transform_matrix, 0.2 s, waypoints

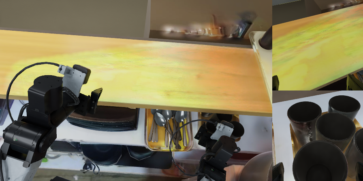R 269 -345 119, 82 -30 -48, -34 -94 1, 87. L 293 140 381, 80 -31 -51, -35 -94 1, 83. Camera -3 5 942, 46 -2 -89, 5 -100 5
right matrix: 0.457 -0.340 0.822 0.269 -0.157 -0.940 -0.301 -0.345 0.875 0.008 -0.484 0.119; gripper: 0.087
left matrix: 0.482 -0.354 0.801 0.293 -0.177 -0.935 -0.306 0.140 0.858 0.005 -0.514 0.381; gripper: 0.083

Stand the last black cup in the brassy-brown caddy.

right matrix: 0.504 -0.340 0.794 0.231 -0.182 -0.940 -0.288 -0.332 0.844 0.000 -0.536 0.153; gripper: 0.088
left matrix: 0.482 -0.354 0.801 0.293 -0.178 -0.935 -0.306 0.140 0.858 0.005 -0.514 0.381
